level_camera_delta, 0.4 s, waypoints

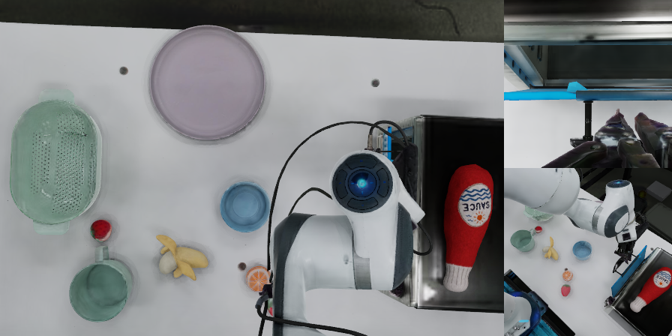R 281 890 6, 35 94 -3, -5 -1 -100, 9. Camera 1063, 4 100 5, 100 -4 0

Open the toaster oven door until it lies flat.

R445542502499501467499
